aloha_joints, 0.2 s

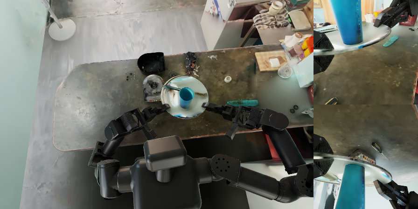R joints -83 -117 87 -123 11 -49 14, 323 -271 168, 51 72 -47, 27 38 88, 8. L joints -16 25 -23 -144 -39 -9 -75, 340 -61 165, 37 -80 -47, -20 42 -88, 9. Camera 52 13 1136, 30 -2 -95, -10 -99 -2
[-0.276, 0.438, -0.402, -2.505, -0.682, -0.155, -1.308, 0.09, -1.455, -2.037, 1.520, -2.140, 0.191, -0.854, 0.238, 0.08]

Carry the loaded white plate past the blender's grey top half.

[-0.163, 0.556, -0.185, -2.561, -0.535, -0.210, -1.281, 0.00, -1.453, -1.987, 1.506, -2.296, 0.153, -0.687, 0.293, 0.00]
